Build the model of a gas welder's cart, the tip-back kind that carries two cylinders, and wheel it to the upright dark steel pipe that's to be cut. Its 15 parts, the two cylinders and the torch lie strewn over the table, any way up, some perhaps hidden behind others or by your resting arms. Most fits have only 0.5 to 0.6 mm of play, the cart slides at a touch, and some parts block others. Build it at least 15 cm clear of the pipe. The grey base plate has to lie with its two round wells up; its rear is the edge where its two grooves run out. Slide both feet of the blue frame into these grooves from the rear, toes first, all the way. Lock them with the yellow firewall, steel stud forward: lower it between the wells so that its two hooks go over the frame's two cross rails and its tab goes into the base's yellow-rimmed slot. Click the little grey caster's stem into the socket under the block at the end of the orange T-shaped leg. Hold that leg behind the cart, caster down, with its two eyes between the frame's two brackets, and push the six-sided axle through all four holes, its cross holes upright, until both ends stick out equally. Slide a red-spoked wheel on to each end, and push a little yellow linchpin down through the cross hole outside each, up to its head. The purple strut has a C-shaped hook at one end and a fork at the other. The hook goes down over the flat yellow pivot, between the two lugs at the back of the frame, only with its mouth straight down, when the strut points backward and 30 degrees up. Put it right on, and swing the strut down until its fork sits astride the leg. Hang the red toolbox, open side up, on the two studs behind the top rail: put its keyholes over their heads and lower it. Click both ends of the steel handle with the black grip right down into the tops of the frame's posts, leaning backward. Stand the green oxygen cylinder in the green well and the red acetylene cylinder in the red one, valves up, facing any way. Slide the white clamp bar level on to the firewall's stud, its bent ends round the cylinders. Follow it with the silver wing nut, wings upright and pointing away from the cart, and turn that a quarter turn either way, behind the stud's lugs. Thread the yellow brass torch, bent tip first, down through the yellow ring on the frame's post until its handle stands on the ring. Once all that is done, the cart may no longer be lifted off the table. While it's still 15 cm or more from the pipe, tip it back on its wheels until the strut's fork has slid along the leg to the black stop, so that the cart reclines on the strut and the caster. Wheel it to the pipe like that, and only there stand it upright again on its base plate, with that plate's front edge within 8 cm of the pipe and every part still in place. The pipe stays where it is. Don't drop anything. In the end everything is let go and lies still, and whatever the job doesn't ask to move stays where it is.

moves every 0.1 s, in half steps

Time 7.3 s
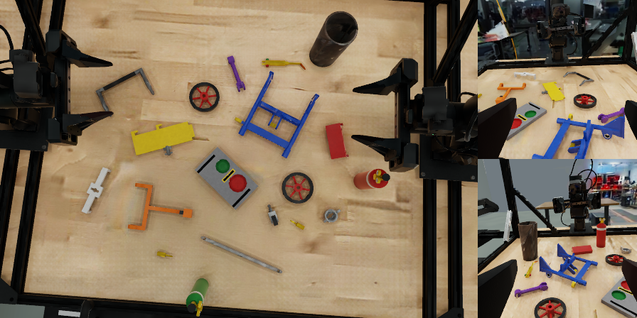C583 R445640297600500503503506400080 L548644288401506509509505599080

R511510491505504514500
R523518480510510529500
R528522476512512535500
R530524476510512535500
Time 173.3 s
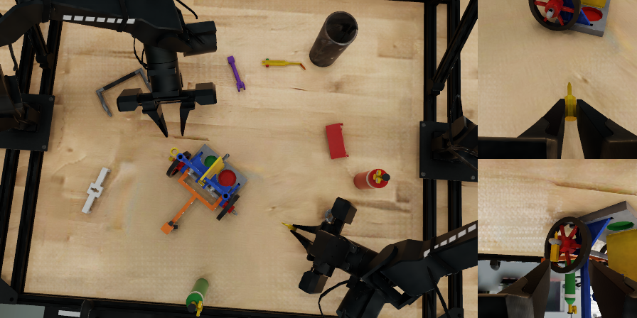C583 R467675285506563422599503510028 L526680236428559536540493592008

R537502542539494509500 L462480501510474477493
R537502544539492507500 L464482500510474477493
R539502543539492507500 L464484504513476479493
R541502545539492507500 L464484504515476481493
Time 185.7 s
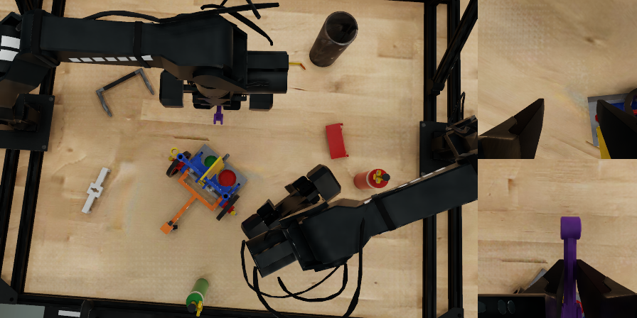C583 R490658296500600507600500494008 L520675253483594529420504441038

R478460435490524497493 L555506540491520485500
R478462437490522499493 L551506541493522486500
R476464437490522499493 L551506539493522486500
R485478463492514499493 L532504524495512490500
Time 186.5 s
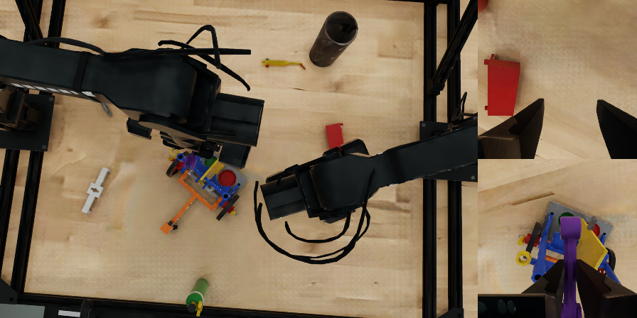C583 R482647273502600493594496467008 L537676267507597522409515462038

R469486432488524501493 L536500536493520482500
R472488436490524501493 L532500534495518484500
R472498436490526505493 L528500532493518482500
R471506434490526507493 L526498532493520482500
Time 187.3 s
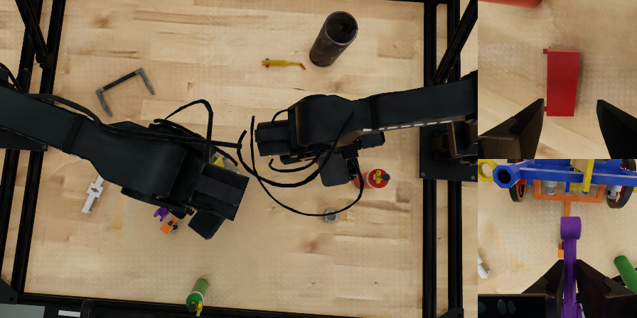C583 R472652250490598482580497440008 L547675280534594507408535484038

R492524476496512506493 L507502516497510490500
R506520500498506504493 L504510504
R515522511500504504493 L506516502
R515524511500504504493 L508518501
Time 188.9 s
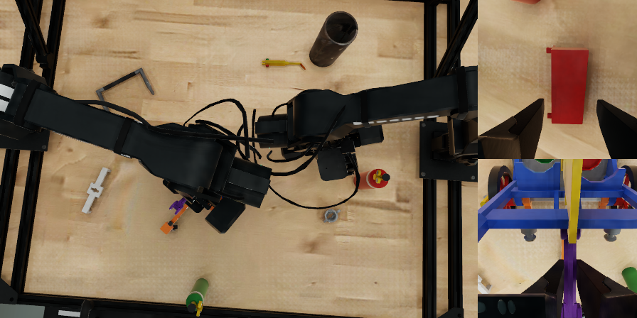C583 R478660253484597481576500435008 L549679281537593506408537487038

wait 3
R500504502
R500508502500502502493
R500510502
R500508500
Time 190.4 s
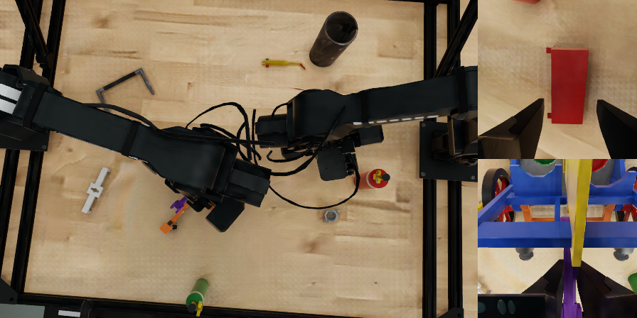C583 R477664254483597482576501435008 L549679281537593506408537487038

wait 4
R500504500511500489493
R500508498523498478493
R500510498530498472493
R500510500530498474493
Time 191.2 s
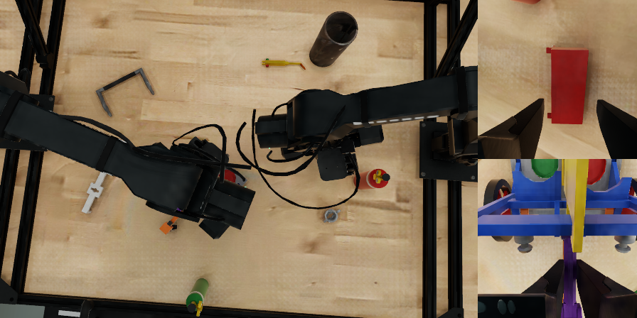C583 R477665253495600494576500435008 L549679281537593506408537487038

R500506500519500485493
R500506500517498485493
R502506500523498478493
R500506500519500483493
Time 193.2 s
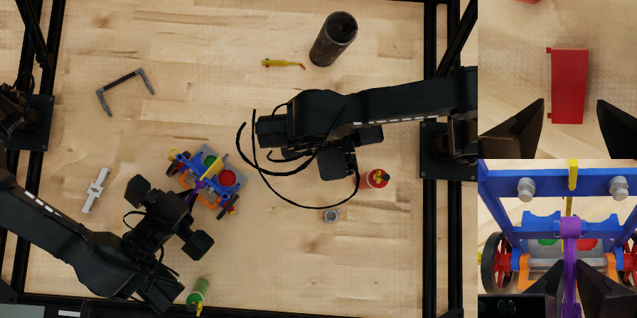C583 R478671254551562560576501435008 L549679281537593506408537487038

R504502506525498478493
R504504502519500485493
R504502502517500483493
R504502504525500478493
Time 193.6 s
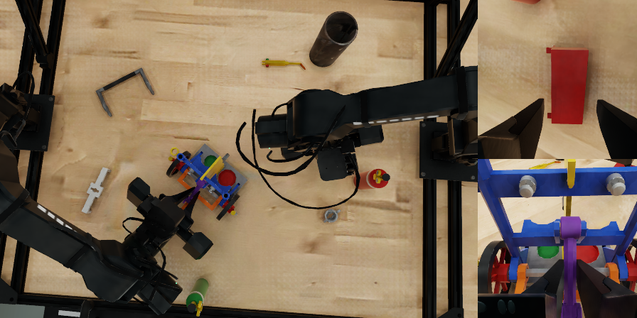C583 R479672255558546568576501435008 L549679281537593506408537487038

R502502502519500485493
R502500500506500494493
hold
hold
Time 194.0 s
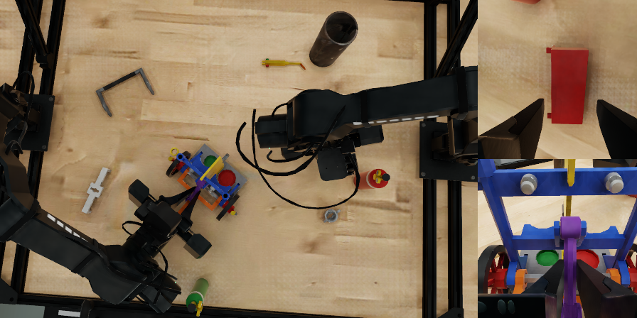C583 R479672255560539570576500435008 L549679281537593506408537487038

hold
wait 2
R500500500500500500514 L506514502
R500500500500500500514 L510524501
R500500500500500500511 L512528501
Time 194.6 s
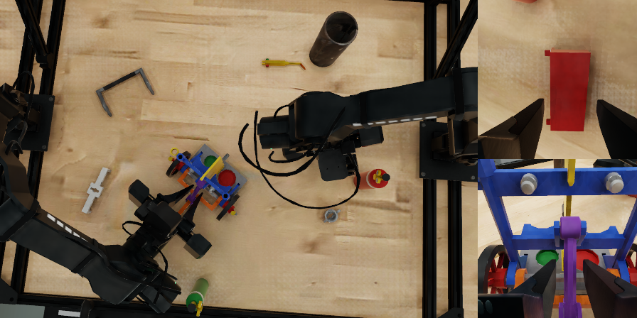C583 R479672255560539570576500435020 L550682281537593506408537487038

L510522501
L508514501
L506512502
L506512502
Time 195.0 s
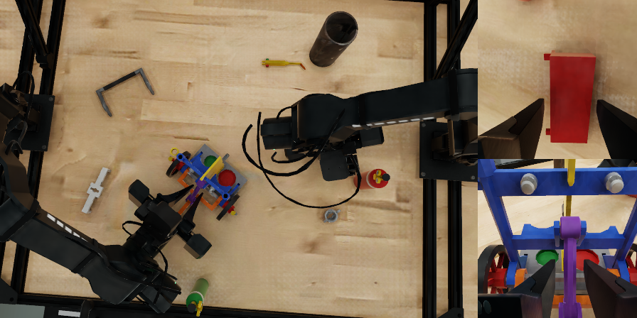C583 R479672255560539570576500435021 L552685281537593505408537487038

L504510502
L504510500
L504510502
L504510502
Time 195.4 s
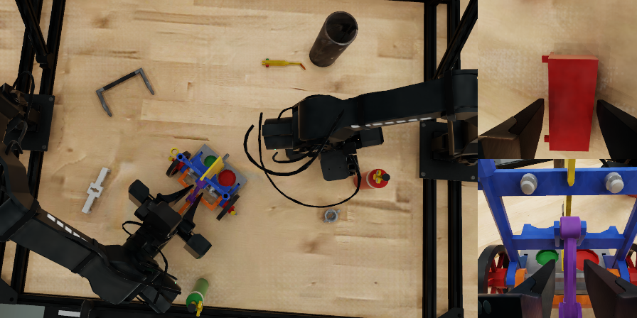C583 R479672255560539570576500435021 L553687282537593505408537487038

L504508502
L502504500498500500462
L502500500498500500462
L500500500500500500469
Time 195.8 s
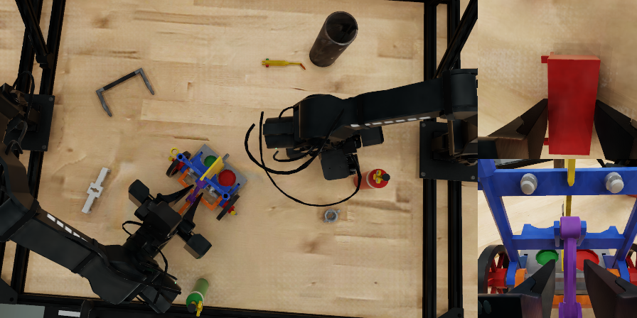C583 R479672255560539570576500435021 L553688282537593505408537487032

L502500500500500500469
L500500500500500500469
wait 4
R491484491 L496480498502498504490
R483468481 L492462499504498506490
R486454477496508496500 L470450494513492515490
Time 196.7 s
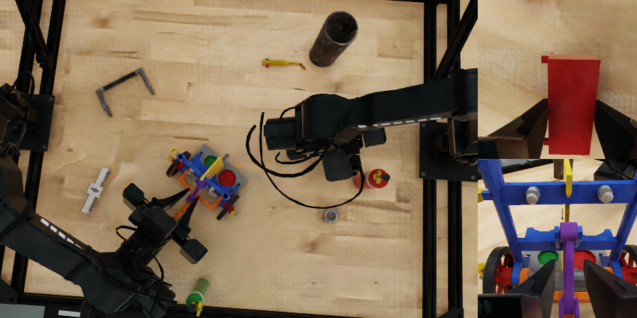C583 R477668253561539569575500434021 L551683281533594508407534486032

R493448478491516493500 L449448491522486525490
R501448490489526489500 L441448488524484528490
R506448504489532487500 L443450490524484528490
R505454516491534487500 L445450490524484530490
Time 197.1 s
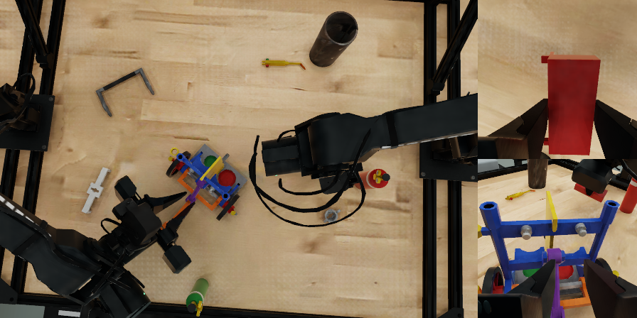C583 R477658251575538553561490421021 L540674279514596526404519479032

R500456524491534487500 L443448490524484532490
R496464526491534487500 L443448490522486533490
R498468524491536487500 L443448488522486531490
R499482514495522492500 L465468492513492519490
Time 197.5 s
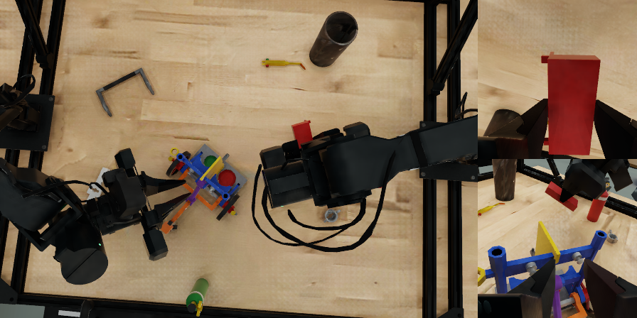C583 R477651255588535533541481411021 L531665277493592539404505472032

R501482512495522490500 L468468494513490519490
R501478514493528486500 L457458493518488525490
R503484512497520490500 L467466492513490519490
R502482506497520488500 L465464492513490519490
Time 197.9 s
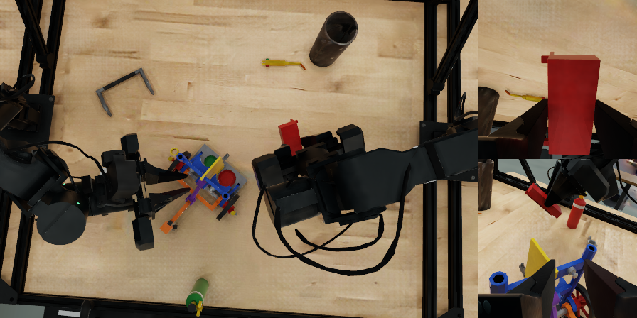C583 R477647257594529517525474407021 L523658276477585547407494465032

R503478510495526482500 L455456491518488523490
R503482508495520486500 L465466492513490519490
R500480504495520486500 L467466492513490519490
R500472506495524482500 L457456489518488523490
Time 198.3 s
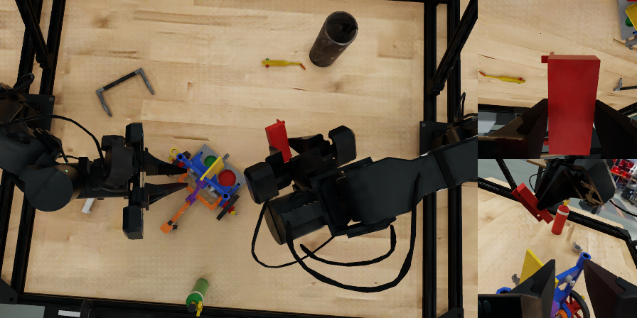C583 R477645259597522504511470405021 L517652274464577552411486457032

R500480504497520486500 L467464492515492519490
R500478502497520486500 L465464492515492519490
R500474506495524482500 L457458489518488523490
R500478506497518484500 L465464490515490517490
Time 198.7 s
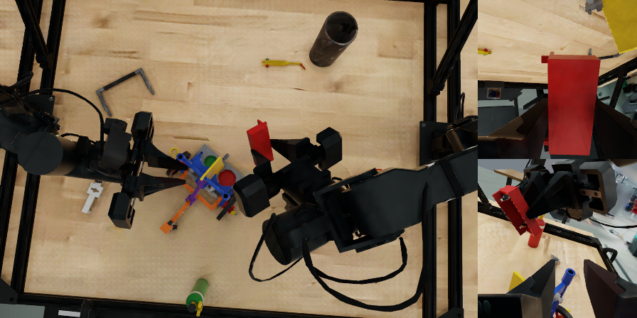C583 R478639260599509485489466407021 L507643272446562557418478447032

R498478504499520484500 L467464488515492517490
R496474504497524482500 L457456485518490523490
R496478504497520486500 L465464486515490519490
R494476504497520486500 L467464488515492519490
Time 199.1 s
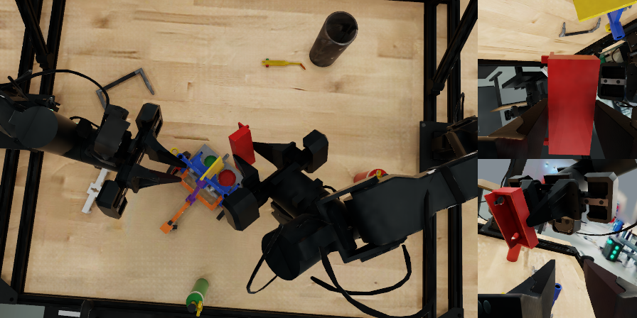C583 R477634261596498472473465410021 L500636269435548559425474439032

R495474510499524482500 L459454485518492523490
R495478508499520486500 L463458486515492519490
R490480507499520488500 L467464486515492517490
R491482513499520488500 L467464484515492517490
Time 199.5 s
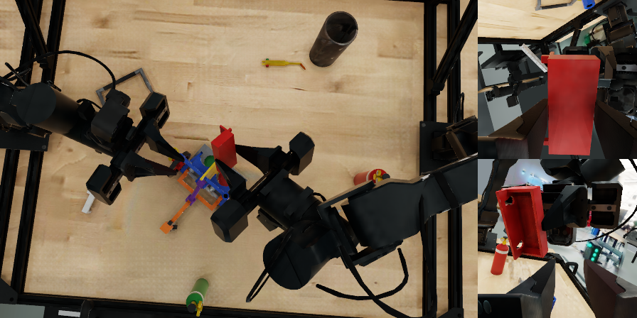C583 R476630263590489458457467416021 L492628266426532559433471432032

R491482513499522486500 L467462486515494517490
R494490504499512492500 L483478491509496509490
R497492508500514494500 L485486493507496508490
R497490512502518494500 L483484493507496508490
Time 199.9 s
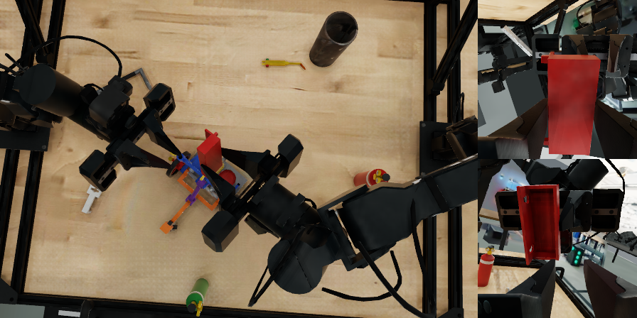C583 R475627265584483449446469422021 L488623264422522558438471428032

R497486514501520492500 L483480493507496508490
R498490506502514496500 L490488495504498506490
R504494500 L496496498
R510498493
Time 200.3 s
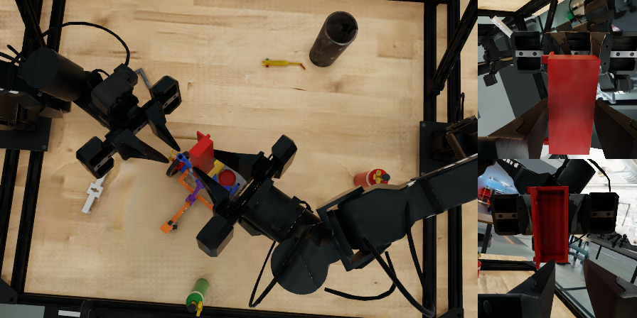C583 R475625266579481442439471427021 L486621263420518558440470426032

R510498493
R510498493
R508498493
R510498495
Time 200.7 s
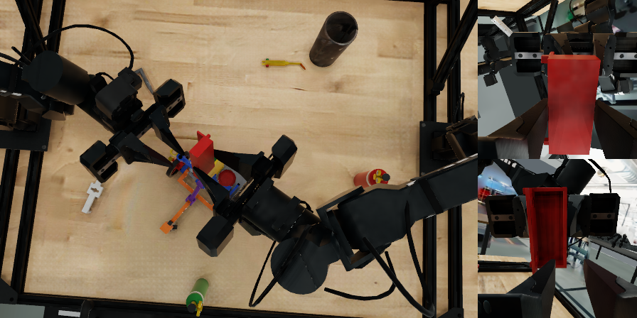C583 R477625265579481442438471427021 L486621264420518558440470426032

R510500495
R506498498
hold
hold
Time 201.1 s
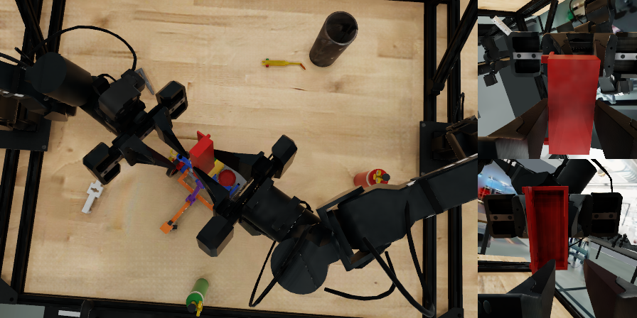C583 R478625264579481441439471427021 L486621264420518558440470426032

hold
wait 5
R510498493
R519496487
R521494485
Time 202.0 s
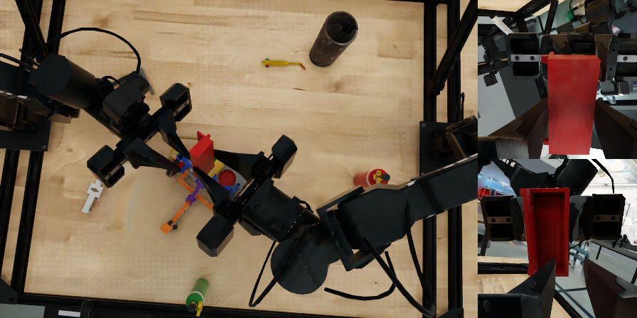C583 R480624263579481441438471427021 L486621264420518558440470426032

R515496489
R510498493
R508498495498500498500
R508498493
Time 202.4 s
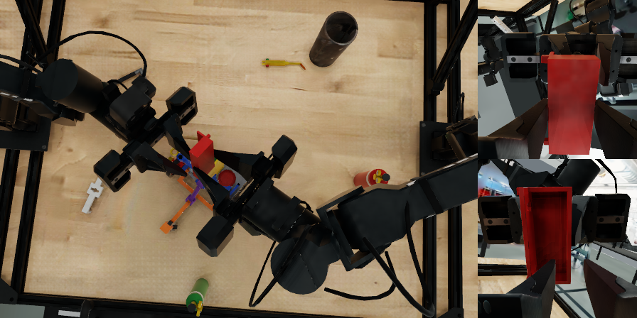C583 R482624261579480442438471427021 L486621264420518558440470426032

R508498495
R508496493
R510498495
R510498495
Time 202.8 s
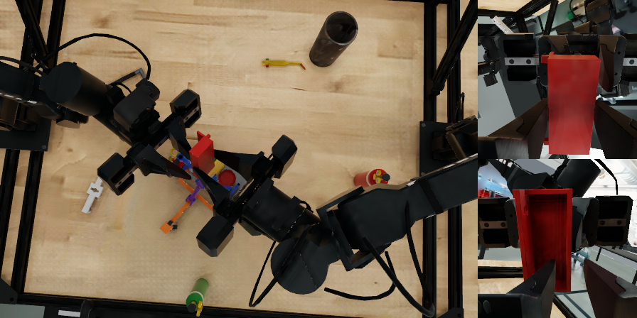C583 R484623260579480442438471427021 L486621264420518558440470426032

R504500498500500500479
R502500500500500500479
R500500498500500500491
hold
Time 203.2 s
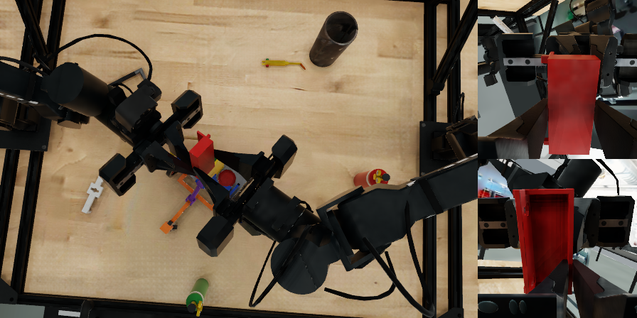C583 R484623260579480442438471427003 L486621263420518558440470426032

hold
hold
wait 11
L500500500500500500514
L500498500500500500513
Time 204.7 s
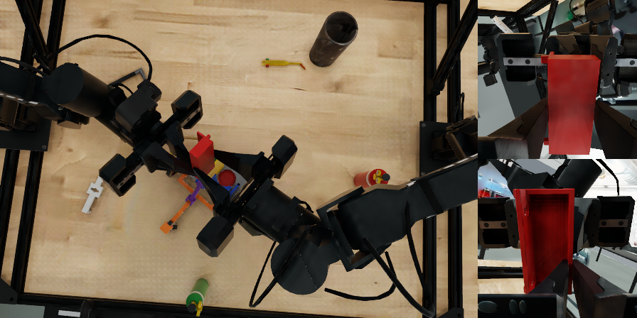C583 R484623260579480442438471427003 L486621264420518558440471426037

L500500500500500500511
hold
hold
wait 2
L515498489
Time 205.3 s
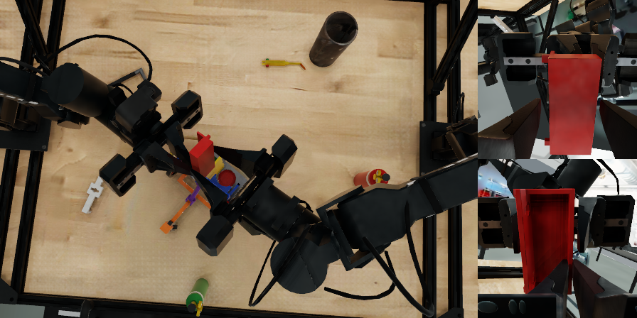C583 R484623260579480442438471427003 L486621263420518558440471426043

L531492478
L540510463494500500500
L537532455490498499500
L525554454486496499500
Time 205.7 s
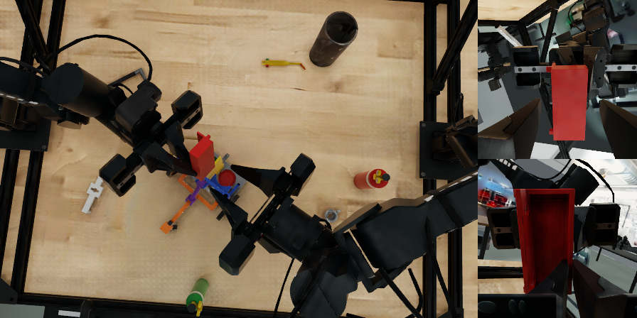C583 R484623260579480442438471427003 L493625256420521556440467427043

L513562461484496499500
L510566465484498499500
R498508498507500508498 L510566463484498497500
R495516492515502515498 L509566459484496497500
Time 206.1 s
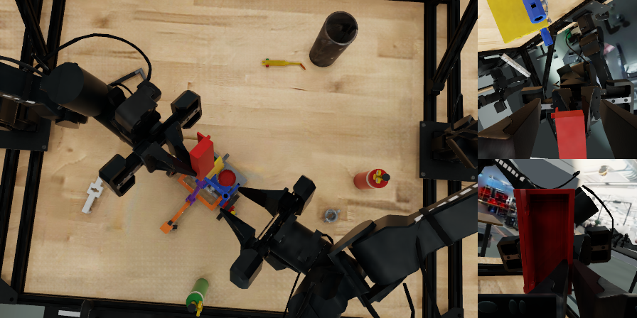C583 R484624260579484441440471426003 L496637249419528552441460430043

R493518490519504517498 L511564461484496499500
R491524487523504520498 L509564461484496499500
R489530485526504524498 L509566461484498497500
R491520489517504517498 L504542476490498499500
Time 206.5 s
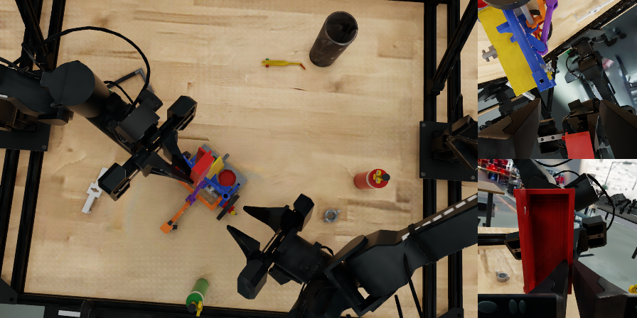C583 R482630257578505438441474424003 L498649241419534547442453434043

R491520491517504517498 L505530484494500498500
R489526489523504520498 L505528484494498498500
R487532487530504524498 L503520488
R487532489530504526498 L502508494
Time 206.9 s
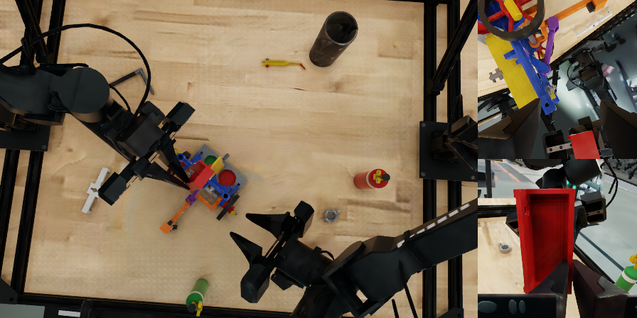C583 R480635255574527438442478421003 L499654239419536545442451435043

R487528489528504526498
R487528489528504526498
R487526491528504526498
R489526491528506526498
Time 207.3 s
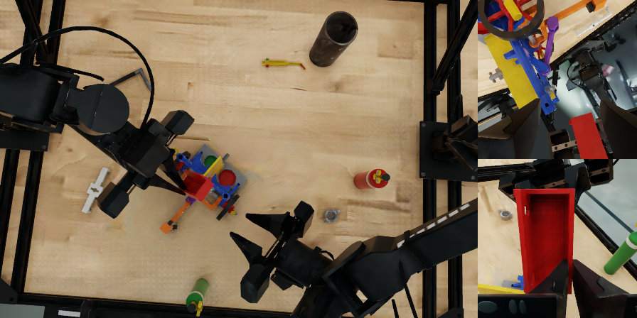C583 R478639253566549443443482420003 L499654239419536545442451435043

R489526493528506528498
R487526493528506528498
R486524495528504528498
R486524497528504526498
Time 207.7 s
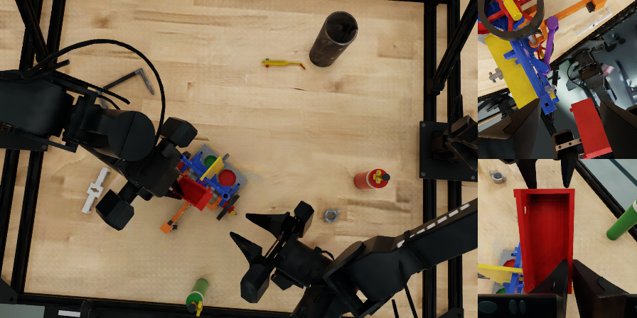C583 R475645251550573453443487419003 L499654239419536545442451435043

R488522497528506526498
R488522497528506526498
R486524497528506528498
R486522497528506528498
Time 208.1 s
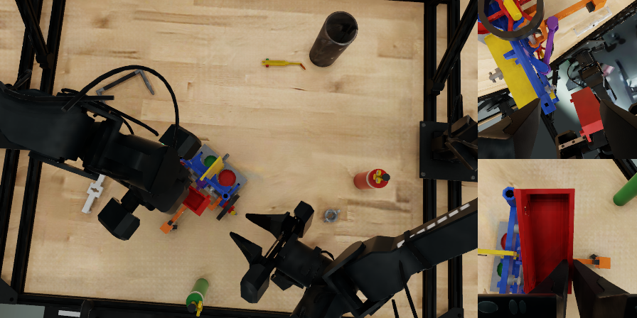C583 R473649250535587465441492420003 L499654239419536545442451435043

R488522497528508528498
R488524499528508526498
R488524499528506526498
R488524499528506526498
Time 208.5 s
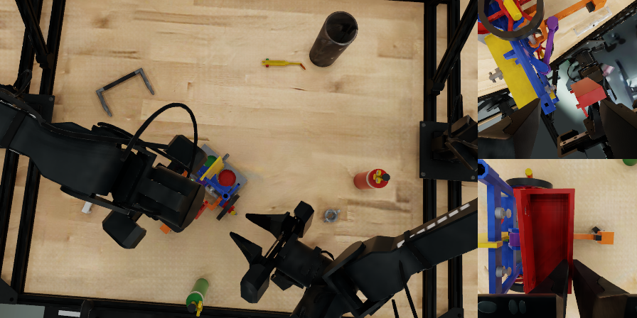C583 R471654250516597482438495422003 L499654239419536545442451435043

R492526503528506524498
R496524504525506520498
R498518504517504515498
R502510506507502508498
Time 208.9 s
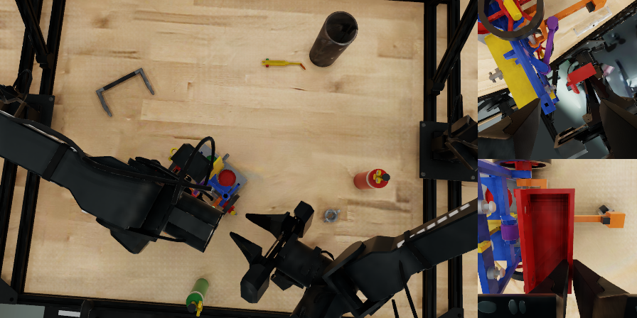C583 R469659250501600498435499424003 L499654239419536545442451435043

R507506508
R507504508
R507502508
R506504506
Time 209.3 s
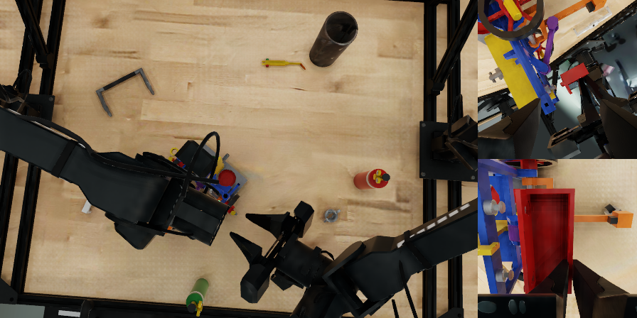C583 R471660252500600499435499424003 L499654239419536545442451435043

R506504506
R506502506
R504502504
hold
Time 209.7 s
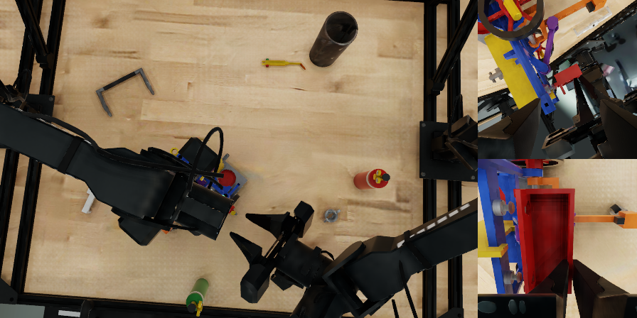C583 R472660253500600499435499424003 L499654239419536545442451435043

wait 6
R500498502
R502498506
R503500508
R505500510
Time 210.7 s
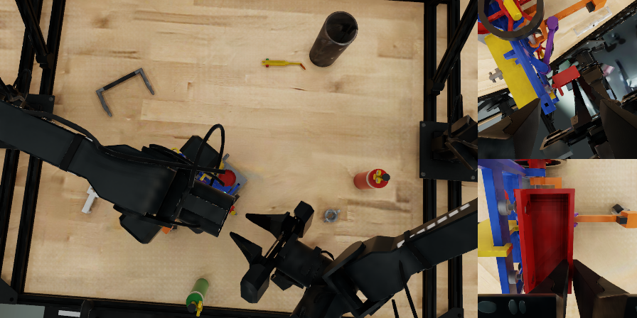C583 R472660254500600498435499424003 L499654239419536545442451435043

R503500508
R502500504
R504500500
R506500498
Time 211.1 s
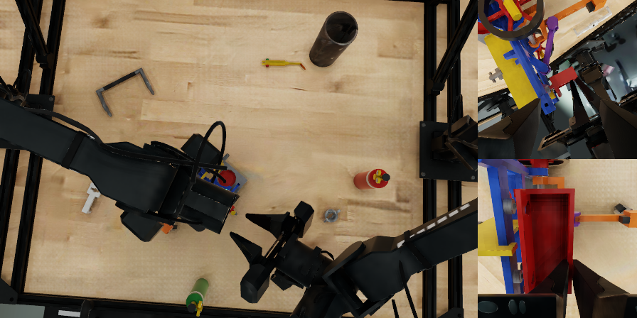C583 R473660254500600498435498424003 L499654239419536545442451435043

R506500498
R506500500
hold
hold
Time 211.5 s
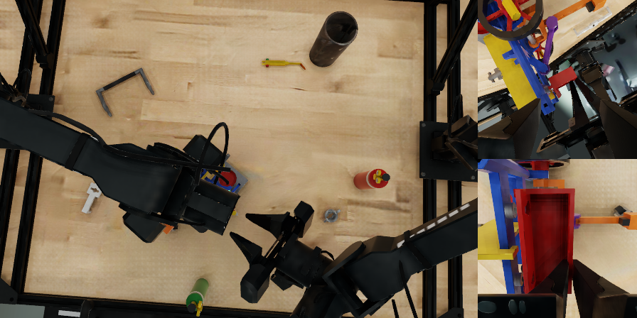C583 R474660254500600498435498424003 L499654239419536545442451435043

R500500504
R498500504
R498500504
R498500504
